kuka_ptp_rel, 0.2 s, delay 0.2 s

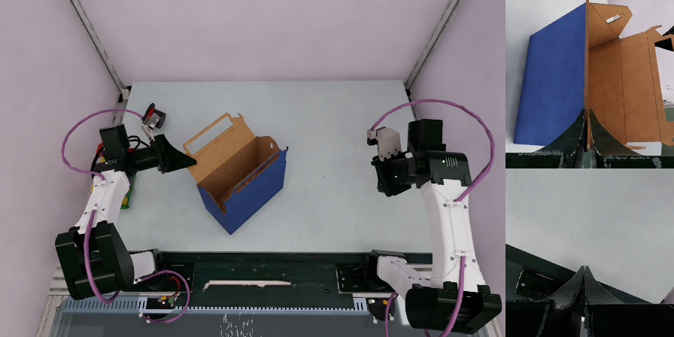R joints -6 60 67 -73 -15 -28, 197 -300 203, 43 20 -88, 42 -91 0, 0. L joints 12 72 46 -19 71 -12, 279 202 209, 43 -87 -23, -43 -42 80, 2. Camera -163 11 941, 49 3 -87, 0 -100 -3

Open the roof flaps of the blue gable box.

L: PTP_REL {A1 0.71, A2 2.79, A3 -3.42, A4 11.30, A5 2.73, A6 -11.38}
L: GRIP(0.0)
